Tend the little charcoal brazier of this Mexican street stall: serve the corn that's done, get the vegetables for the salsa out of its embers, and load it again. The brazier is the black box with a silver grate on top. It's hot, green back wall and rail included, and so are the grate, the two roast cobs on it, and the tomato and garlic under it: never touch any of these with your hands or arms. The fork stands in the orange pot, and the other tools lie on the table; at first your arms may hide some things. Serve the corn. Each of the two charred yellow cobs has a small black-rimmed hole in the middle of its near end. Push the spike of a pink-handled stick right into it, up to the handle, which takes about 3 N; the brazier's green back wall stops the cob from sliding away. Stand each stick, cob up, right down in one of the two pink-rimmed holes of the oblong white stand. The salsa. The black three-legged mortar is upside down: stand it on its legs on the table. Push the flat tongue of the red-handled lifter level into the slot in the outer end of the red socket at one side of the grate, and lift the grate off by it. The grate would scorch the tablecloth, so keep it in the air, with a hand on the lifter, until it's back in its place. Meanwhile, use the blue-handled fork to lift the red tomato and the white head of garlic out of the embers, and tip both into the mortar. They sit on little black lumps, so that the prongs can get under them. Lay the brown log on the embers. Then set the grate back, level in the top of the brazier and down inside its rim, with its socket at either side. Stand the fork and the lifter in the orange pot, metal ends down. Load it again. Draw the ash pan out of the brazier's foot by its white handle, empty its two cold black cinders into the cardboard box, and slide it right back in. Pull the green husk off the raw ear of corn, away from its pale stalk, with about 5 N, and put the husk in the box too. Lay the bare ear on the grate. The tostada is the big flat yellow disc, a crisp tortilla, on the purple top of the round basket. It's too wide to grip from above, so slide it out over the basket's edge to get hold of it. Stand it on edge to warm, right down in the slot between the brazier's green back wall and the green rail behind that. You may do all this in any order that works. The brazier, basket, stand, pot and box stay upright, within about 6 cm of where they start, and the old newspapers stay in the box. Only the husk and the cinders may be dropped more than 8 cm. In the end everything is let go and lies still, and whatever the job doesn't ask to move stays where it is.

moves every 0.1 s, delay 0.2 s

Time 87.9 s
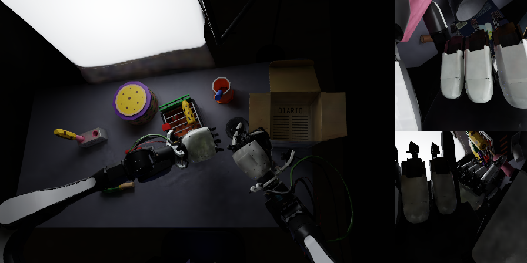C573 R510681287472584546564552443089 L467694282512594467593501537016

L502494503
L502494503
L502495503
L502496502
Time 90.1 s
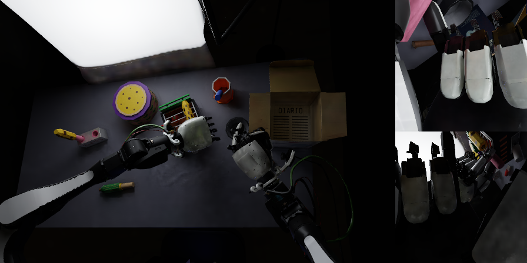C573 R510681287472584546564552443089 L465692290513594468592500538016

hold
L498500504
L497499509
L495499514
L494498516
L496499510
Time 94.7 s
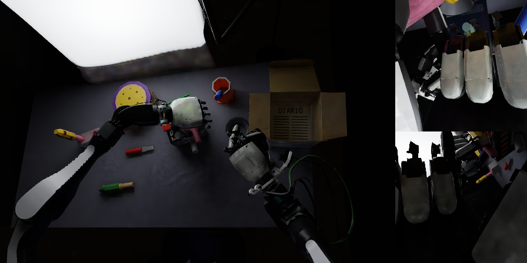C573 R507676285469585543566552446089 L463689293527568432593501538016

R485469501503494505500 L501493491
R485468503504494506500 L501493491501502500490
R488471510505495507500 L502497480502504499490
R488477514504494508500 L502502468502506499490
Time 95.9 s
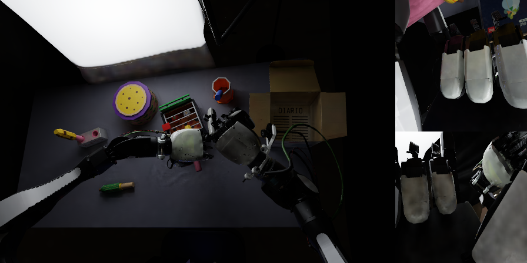C573 R492656294444574538565568464089 L465687269519572433597496524016

R491503540498496498500 L495500461500505499490
R495499531 L497501470500504499490
R491498529500499500500 L497500470500504499490
R486500530500497499500 L495498467501504499490
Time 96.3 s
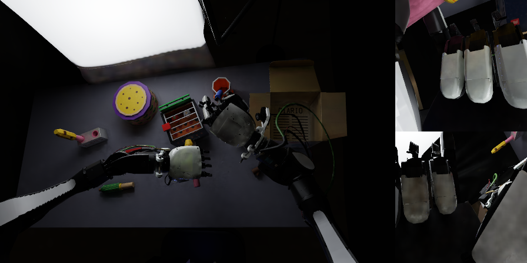C573 R489658305444576533568565466089 L464687257516572433598495518016

R482499536500496500500 L494497461501505498490
R486498526 L497498470500504499490
R484499527 L495498470499503499490
R481502529500499500500 L494497469501503499490
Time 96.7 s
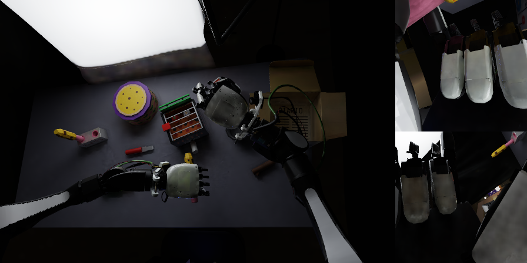C573 R485658313444577529571563468089 L463687248514573433599493514016

R476504533 L492496462501504499490
R480501524 L495497470500504499490
R479502523499500499500 L494496470500504499490
R477504526499501498500 L491496469501503499490
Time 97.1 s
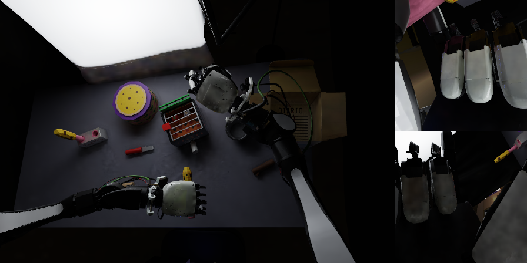C573 R478660325444578528571563469089 L461686234512573433599492509016

R474503533499503499500 L489495462502504499490
R478502522 L493496470500503500490
R476502521499501499500 L493496475501503500490
R474503523499502498500 L490496477504502500490
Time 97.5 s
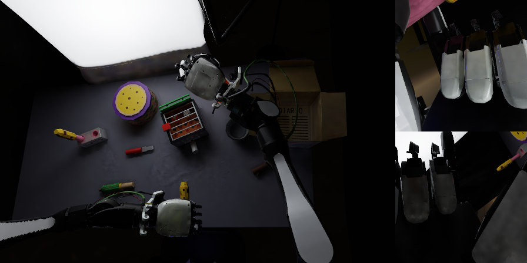C573 R471662334446579528572561466089 L458685223510574434599491505016

R471503529498504498500 L487496473504502500490
R474502519 L491497477
R471501517499503499500 L493499488502502500490
R468503517498503498500 L493501497503500501490
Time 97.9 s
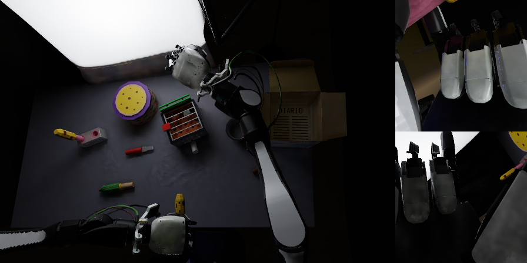C573 R463664342449582527572558462089 L455683214508577436600491502016

R464504520497504497500 L491502500504499502490
R470501513499502498500 L494501499503500501490
R467501507499501499500 L492504509504500502490
R464504505498500498500 L488508520506498503490
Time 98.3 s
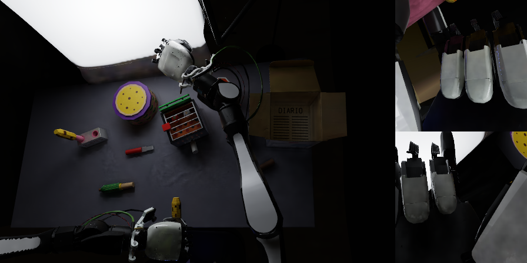C573 R455666348454584527573554457089 L452684213507579439600492501016

R463506506497500497500 L486510527508497504490
R458506498497497498500 L485510531507496505490
R456507492497495499500 L485510534507497505490
R458509489497494499500 L484511536507497505490
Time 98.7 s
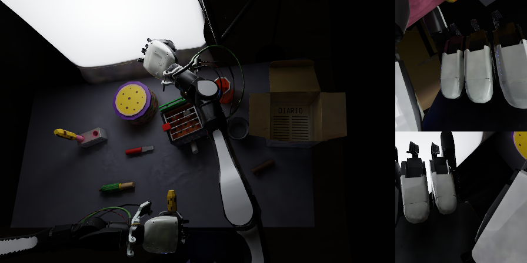C573 R442668350457587524574549455089 L448686220504584446600496503016

R472506493498496499500 L489507524504497503490
R475507489498495499500 L488506523504497503490
R474510484497493499500 L485507527505497504490
R471513481496491499500 L481509533507496505490
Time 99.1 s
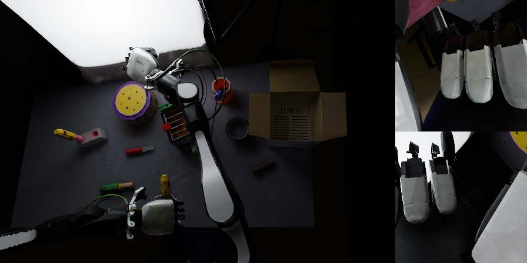C573 R430671346457589519578546458089 L443689231502588453600501507016

R476509485498493500500 L486507525505496504490
R476511482497492500500 L485505518505497503490
R478514477496490499500 L483504518507497503490
R476516474496489499500 L479505520507496504490
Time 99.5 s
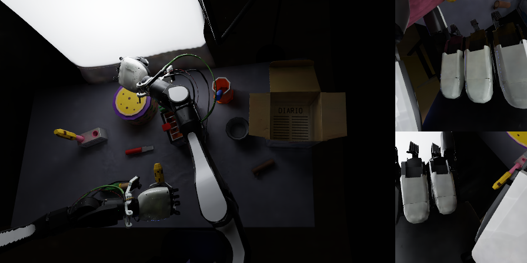C573 R421675341457590512582544463089 L437692240499591459599506511016

R482511481497492500500 L485504515505497503490
R482511479496492500500 L488502507506497503490
R482514475495490499500 L487501501508498503490
R480517470495489499500 L486500498510499503490
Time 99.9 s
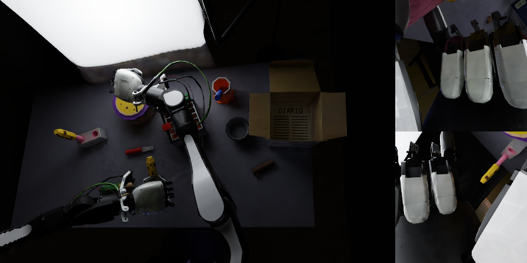C573 R414680333457590502586542471089 L431694246496594466598509515016

R484512478497492499500 L490500496505499501490
R491505488498496500500 L488500499508498502490
R497500497 L484501500511495503490
L478505510512495505490
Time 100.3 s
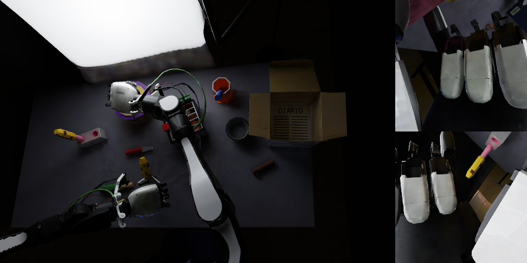C573 R408685323459591492590539479089 L426694247493597478598512519016

L477507519511494505490
L477508526511494505490
L476508529510495505490
L476508529509495505490
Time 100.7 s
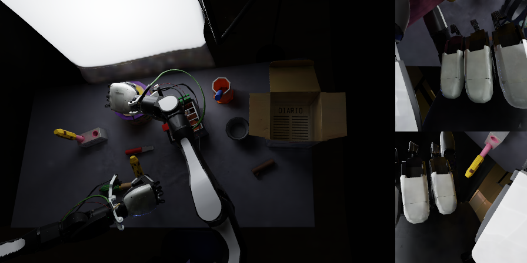C573 R408685323459591491590539479089 L418696251488599492595514527016

L475508530509496505490
L484505520505497503490
L482503520506497504490
L478503523508496504490
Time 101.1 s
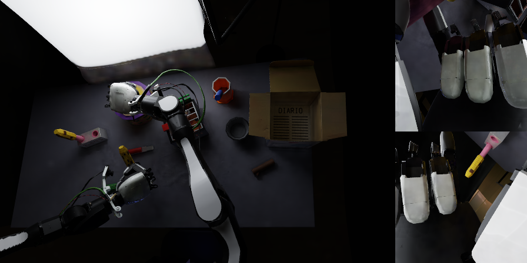C573 R408685323459591491590539479089 L408699262481598501592517535016

L473504527509495505490
L480502519506497504490
L479497517508496503490
L475494517510495504490
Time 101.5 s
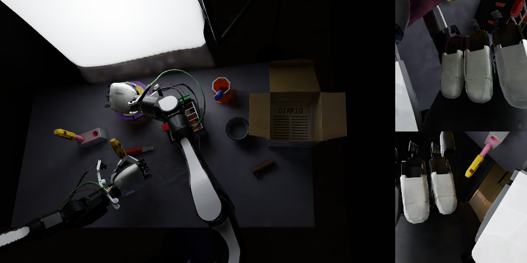C573 R408685323459591491590539479089 L400700270475596509589519541016

L471494518511495504490
L469489518512494503490
L467483517514494504490
L473484513513494503490
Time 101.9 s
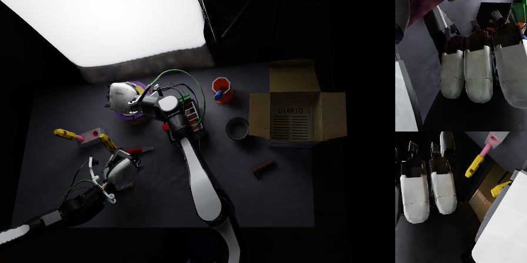C573 R408685323459591491590539479089 L391698275470594519586517548016

L474485515513495503490
L473486518514496503490
L475487518513496503490
L476488521512497503490
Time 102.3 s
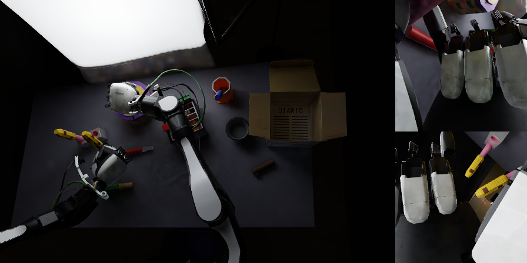C573 R408685323459591491590539479089 L380692281464587533581512557016

L476490524513499503490
L475491525513499504490
L477493524512499504490
L483495521510501503490
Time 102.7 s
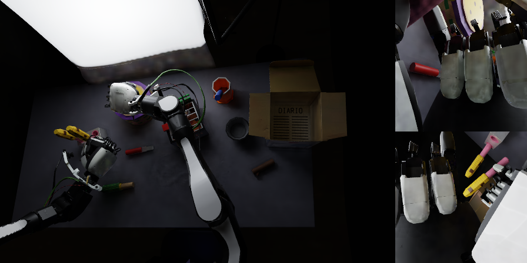C573 R408685323459591491590539479089 L370688289459579546579505561016

L486497518509501503490
L489498513507501502490
L494504508504500501490
L497508503
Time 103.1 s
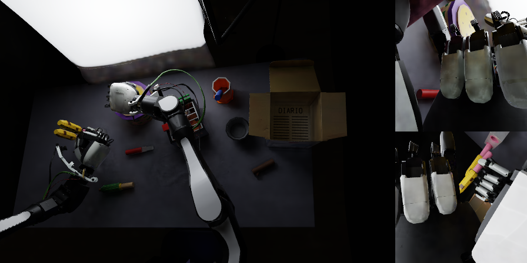C573 R408685323459591491590539479089 L364686295456571555579501561016

L499510501
L499508501
L499507501
L499507501501501500490
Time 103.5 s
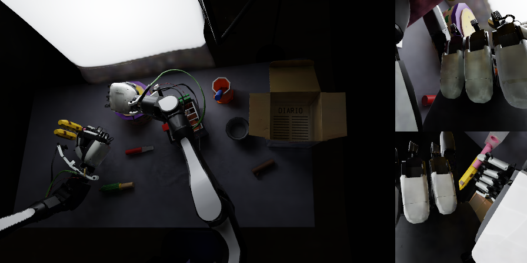C573 R408685323459591491590539479089 L363688297456569557579500561016

L499507501
L500505501
L500502501
hold
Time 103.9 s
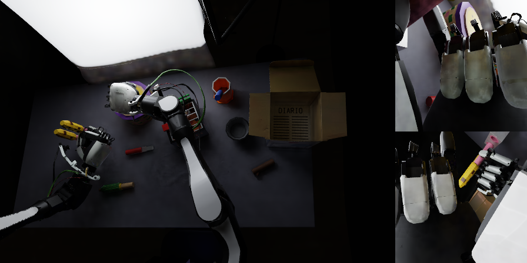C573 R408685323459591491590539479090 L362691298456569558580500561016

hold
hold
L499500500
L499502500
L499504500
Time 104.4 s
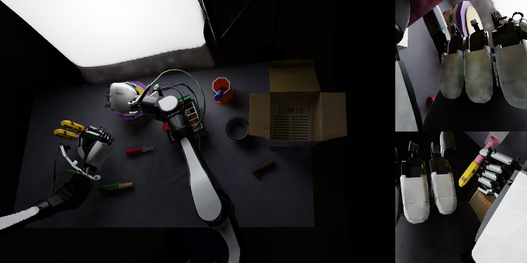C573 R408685323459591491590539479090 L362691298456569558580500560016

L500505500
L500506500
L500506500
L500507500
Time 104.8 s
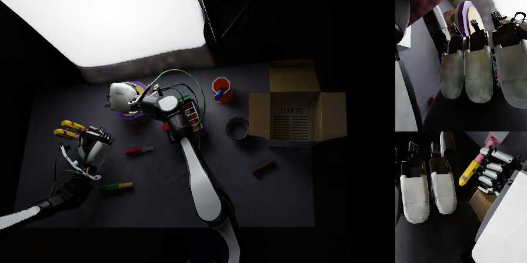C573 R408685323459591491590539479090 L362693298456569558580500560016

L500507500
L500507500
L500506500
L499505499
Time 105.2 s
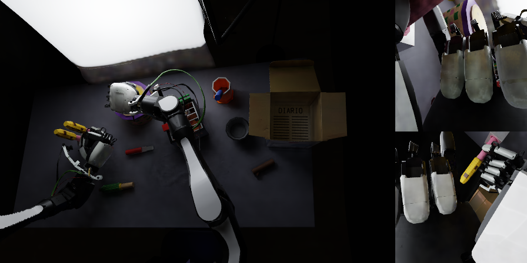C573 R408685323459591491590539479090 L362695298456569558580499560016

L500503499
hold
hold
hold
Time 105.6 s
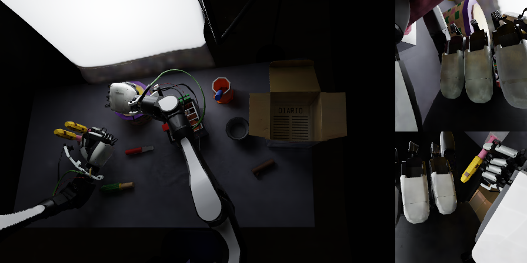C573 R408685323459591491590539479090 L362696298457568559580499560016

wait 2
L499501499
L499500499
L498500499
L498501499
L498502499
L498503499
L498504499
L498505500
L498504500
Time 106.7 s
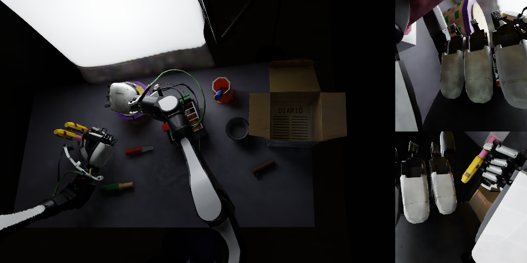C573 R408685323459591491590539479090 L362696298457568559580499560016

L498503500
L498501500
L498501500
L498501500
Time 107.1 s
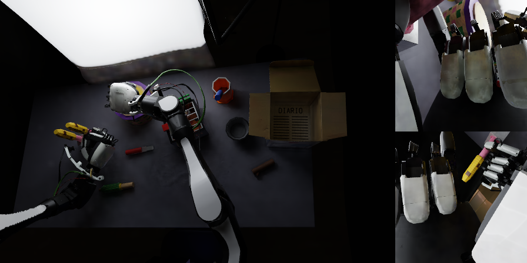C573 R408685323459591491590539479090 L362697298457568559580499560016

L498501500
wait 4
L499503499
L499506499
L499507500
L499507500
L500503500
hold
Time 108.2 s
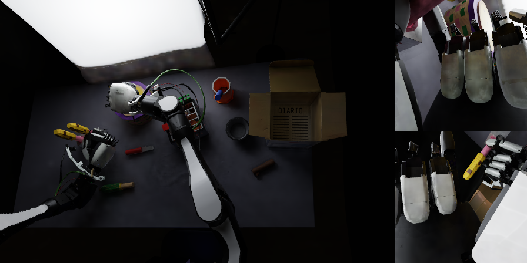C573 R408685323459591491590539479090 L362699298457568558580500560016

hold
hold
R500500500500500500460 L500500500501500500520
R500500500500500500460 L500500500501500500520
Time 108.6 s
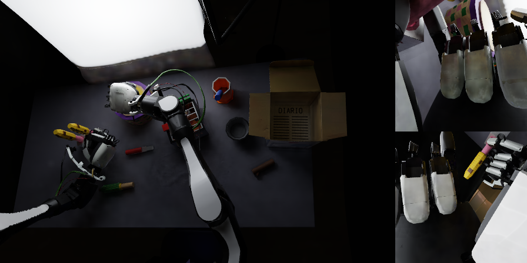C573 R408685323459591491590539479090 L362699298457568559580500560016

R500500500500500500460 L500500500500500500516
R500500500500500500466 L501500500500500500509
R500500500500500500477 L501500500500500500506
R500500500500500500488 L501500500500500500505
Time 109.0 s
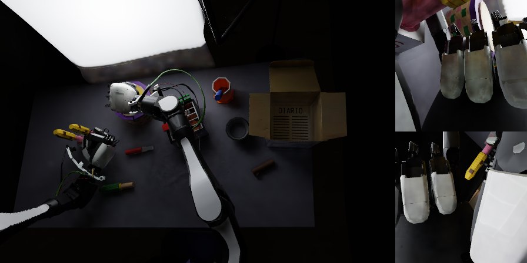C573 R408685323459591491590539479049 L361699298456568559580499560024

L501500500500500500505
hold
hold
hold
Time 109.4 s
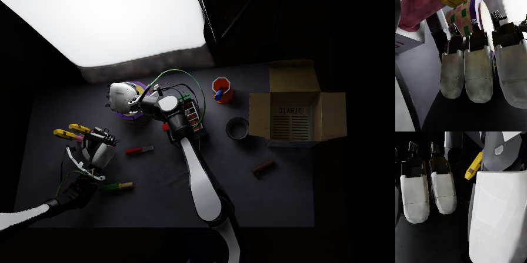C573 R408685323459591491590539479033 L361699298456568559580499560026

R505497497502498499500 L505497494
R510495495504496499500 L508495490
R512494494504496499500 L511494488
R513494496503497499500 L510493490
R510495496502497500500 L507492493
R507494497502498500500 L506492494
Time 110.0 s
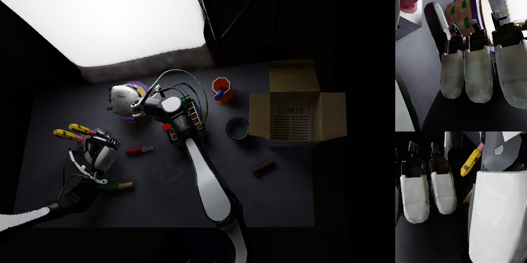C573 R410684321460591493591538485033 L364700294456569557579501561027

R506495497502498500500 L506492494
R505495497502498500500 L506492495
R506496498502498500500 L506493495
R505496498 L505494497
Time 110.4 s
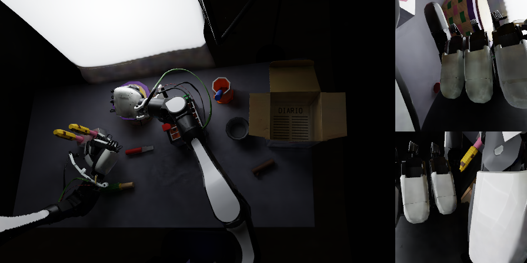C573 R413683320461592494591539488033 L366698292456569557579501561027

R503497499 L503495499
R501498500 L502495500
L501494501
L501495501
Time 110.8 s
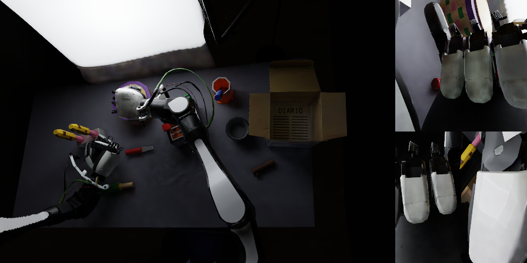C573 R414682319461592495592539490033 L367698290456569557579501561027

L501495501
L501497501
L501498500
hold
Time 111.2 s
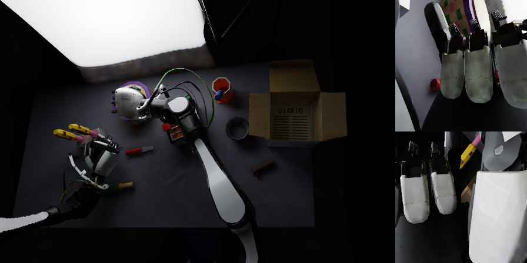C573 R414682319461592495592539490033 L367697290456569558579500561027

R512497491505496499500 L507500497498498495540
R523494482508492498500 L512501495497497491540
R529494478507492498500 L515501494497497491540
R534496479507494498500 L516502494496496490540
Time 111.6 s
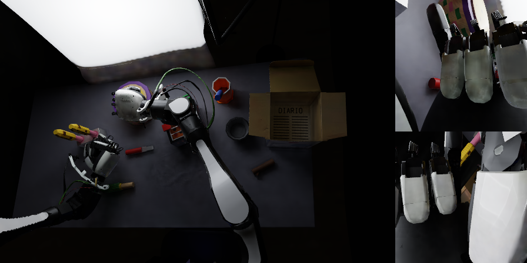C573 R416681317461592498592539496033 L368697290457571556579498562042

R535498478507495498500 L517503494495496488534
R535501476506495498500 L517503494495496488523
R534503475506495498500 L517503494495496489513
R534505474507495497500 L517503494495496488508
